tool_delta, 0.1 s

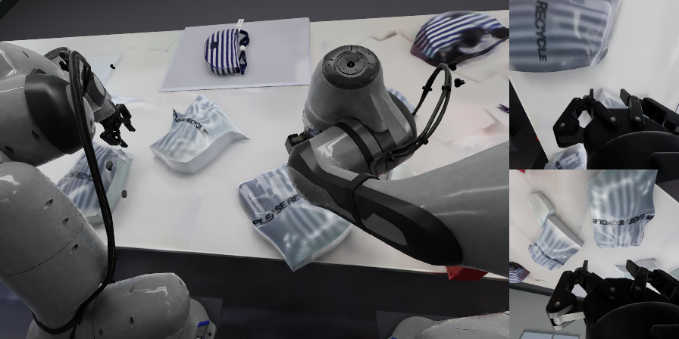R 73 559 412, -4 93 35, -95 7 -30, 88. L -547 709 613, 2 100 1, 16 -1 99, 66. Camera 838, -11 84 53, 99 13 0

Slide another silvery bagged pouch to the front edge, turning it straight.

R450574554494504491500 L491519500502503516491
